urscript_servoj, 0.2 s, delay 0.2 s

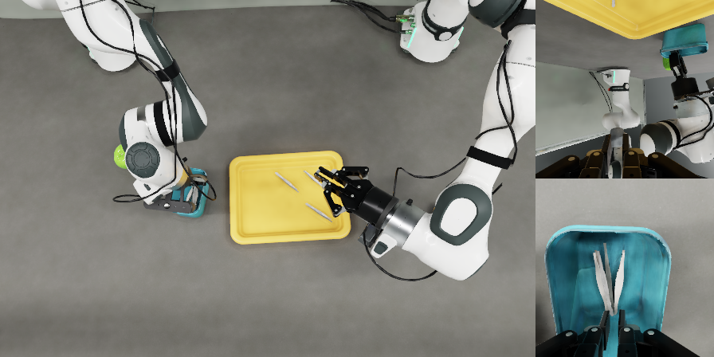R joints 46 32 -19 -113 22 131 21, 477 -231 41, -21 2 -98, -11 -99 0, 14. L joints 1 53 -22 -72 -53 83 -56, 538 125 256, -61 -78 -18, 79 -61 0, 16. Camera 838 36 1053, -34 -4 -94, 0 100 -4
servoj([0.8023, 0.5533, -0.3304, -1.9806, 0.3883, 2.2893, 0.3585]) # right
rq_move(216) # right
servoj([0.0236, 0.9213, -0.3834, -1.2623, -0.9242, 1.4473, -0.9857]) # left
rq_move(210) # left

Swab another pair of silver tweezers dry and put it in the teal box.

servoj([0.8205, 0.4877, -0.3549, -1.9846, 0.3548, 2.2322, 0.3848]) # right
rq_move(217) # right
servoj([0.0226, 0.9232, -0.3838, -1.2592, -0.9242, 1.4517, -0.9846]) # left
rq_move(255) # left
